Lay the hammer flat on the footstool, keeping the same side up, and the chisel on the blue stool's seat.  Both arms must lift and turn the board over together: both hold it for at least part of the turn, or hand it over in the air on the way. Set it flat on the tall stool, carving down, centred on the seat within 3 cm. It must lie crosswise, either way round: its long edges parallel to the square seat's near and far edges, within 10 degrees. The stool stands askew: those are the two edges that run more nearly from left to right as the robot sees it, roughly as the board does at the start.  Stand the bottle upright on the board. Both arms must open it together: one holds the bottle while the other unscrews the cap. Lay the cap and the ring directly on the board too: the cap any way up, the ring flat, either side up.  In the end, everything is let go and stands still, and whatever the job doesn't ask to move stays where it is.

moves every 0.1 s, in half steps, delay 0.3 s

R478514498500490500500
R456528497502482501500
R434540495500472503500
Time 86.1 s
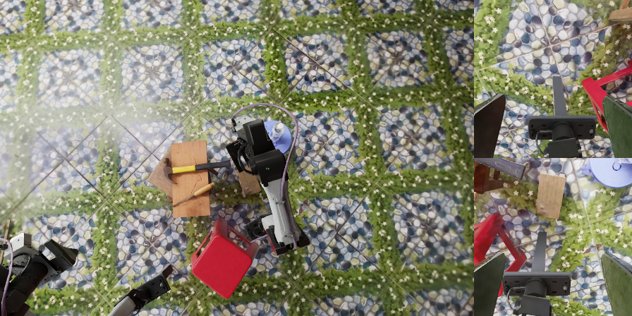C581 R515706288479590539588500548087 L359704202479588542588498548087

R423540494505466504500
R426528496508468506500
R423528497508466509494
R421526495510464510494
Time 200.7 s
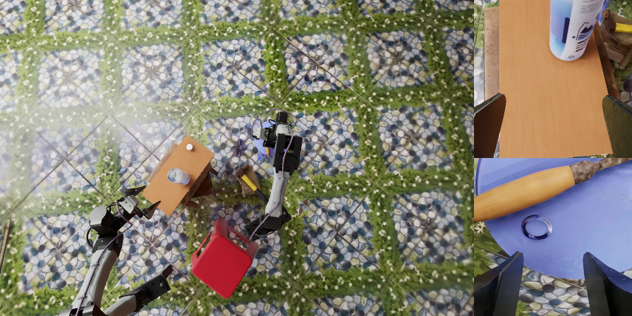C581 R558827328484599502514500599054 L414749255565530570574499432086

R500522477497478500500
R500522482499482502500
R500524484500486500500
R501526486500488500500
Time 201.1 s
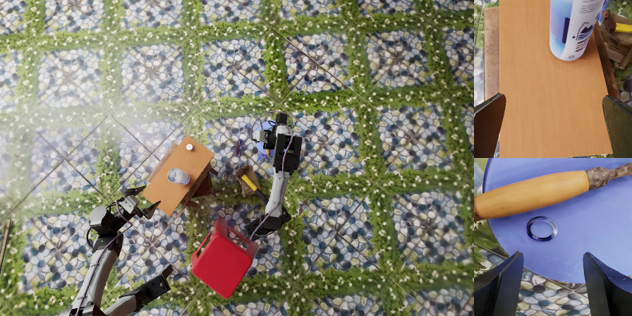C581 R557829326483599499502501600054 L414749255565530570574499432086

R502524491502490501500
R502524494502494501500
R503524497
R501518498
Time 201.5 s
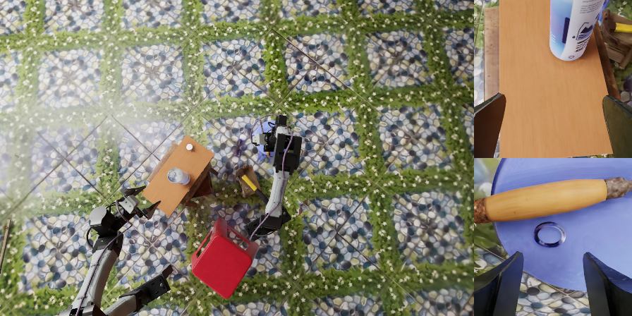C581 R557831324483599497496502600054 L414749255565530570574499432086

R500518503
R501516506
R502518507
R502516507
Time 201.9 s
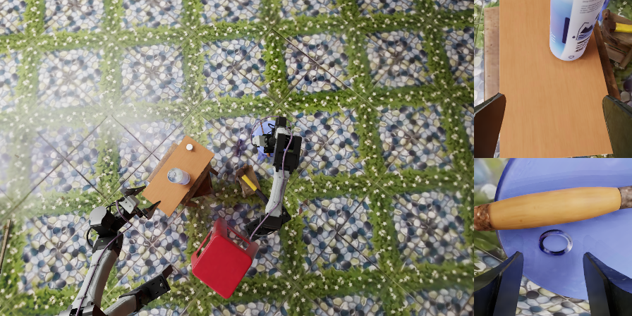C581 R557834323483598496495503600054 L414749255565530570574499432086

R502516510
R504514514506500499500
R503514515506500499500
R503514515507500498500
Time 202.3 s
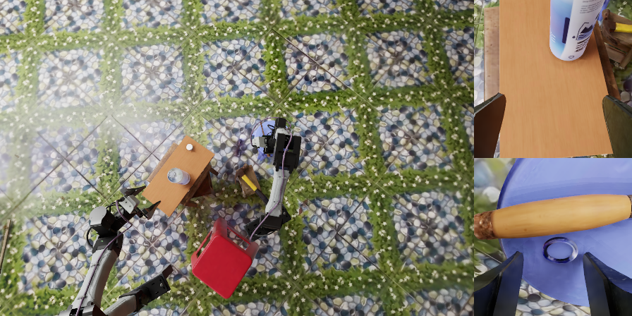C581 R557836322483598495495504600054 L414749255565530570574499432086

R500500500500500500500
R500500500
hold
hold
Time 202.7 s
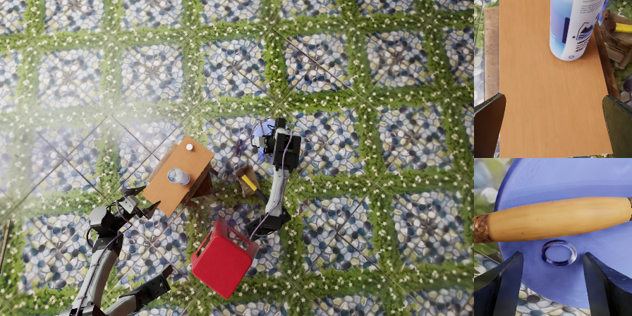C581 R557837322483598495495504600054 L414749255565530570574499432086

R500506500
R500510500
R500510500500500500495
R500510500500500500495
R500510500500500500492
R500510497500500500492
R500510497500500500492
R500510497500500500492
R498510496500500500492
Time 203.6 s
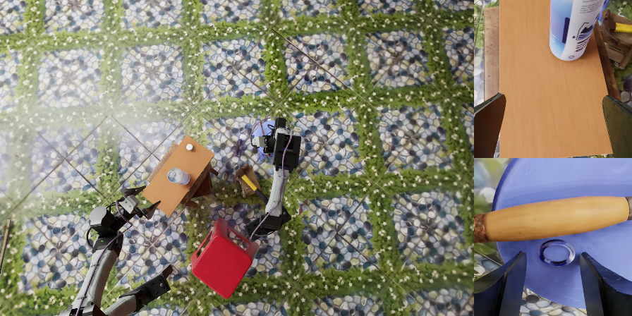C581 R557837323483598495494504600047 L414749255565530570574499432086

R499510494500500500492
R499510494497500500492
R499508492497500500492
R499508492497502500492
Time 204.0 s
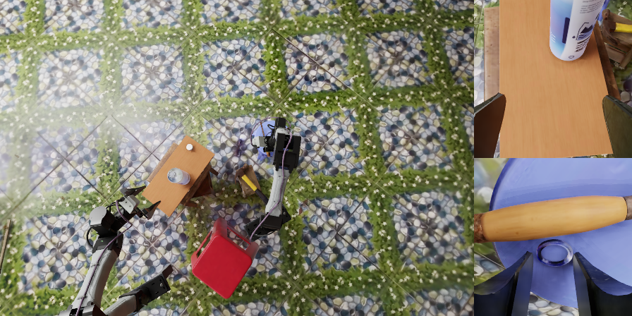C581 R557837323483598496494503600035 L414749255565530570574499432086

R499508492497502500495
R498508490497502500495
R499508492497502500506
R499508492
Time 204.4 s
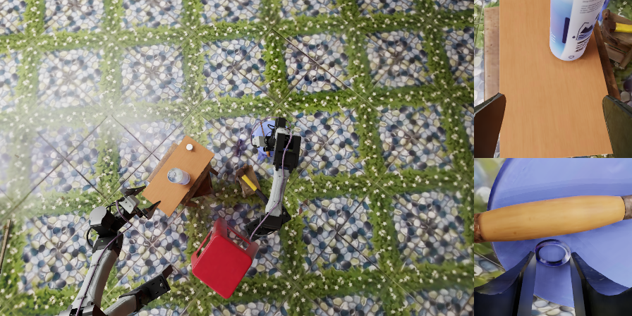C581 R557837323483598496494503600031 L414749255565530570574499432086

R498508490
R498508490
R499508492
R499508492
R498508490
R499508492
R499508492
R499508492
R499508492
R499508492
R499508492
R499508492
R495480493
R494454495
R478416490497504500500
R462378487497506500500
R444344490503510500500
R452366515508508499500
R442370507508508499500
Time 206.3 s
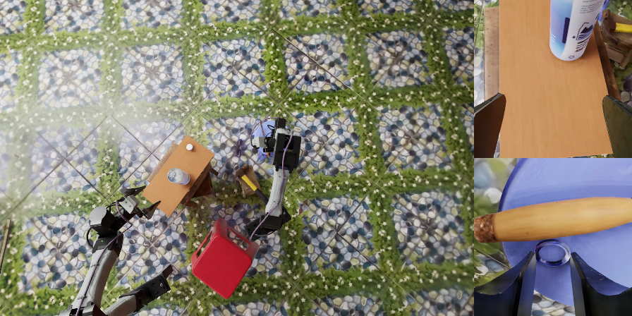C581 R557835320483598493495506600031 L414749255565530570574499432086

R435378491503512500500
R423364471500514500500
R412346478504516501500
R413340481506516499500
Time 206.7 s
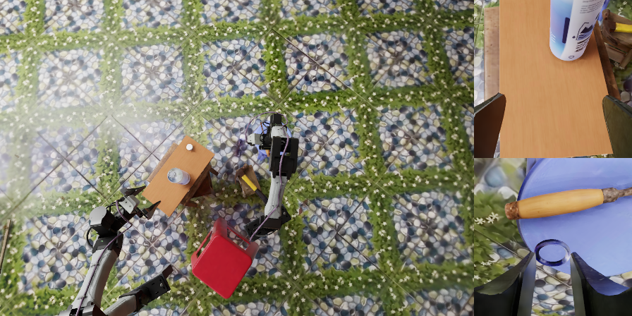C581 R549818321484599495498504600031 L414749255565530570574499432086

R418344474504518501500
R420352466502520501500
R419354460499520502500
R418352462500520500500
